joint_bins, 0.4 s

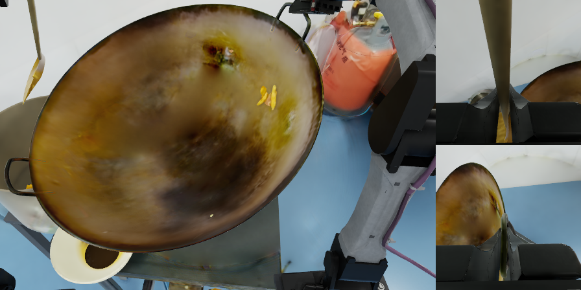R joints -8 108 117 -40 -37 2, 504 -275 1100, 77 50 -40, 39 -86 -33, 8. L joints -21 91 107 -21 -30 11, 462 230 1214, 98 15 -9, 13 -96 -24, 12. Camera -142 -40 1418, 63 -8 -77, -8 -100 4

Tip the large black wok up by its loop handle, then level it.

128 129 129 128 128 128 0 128 128 127 128 128 128 0
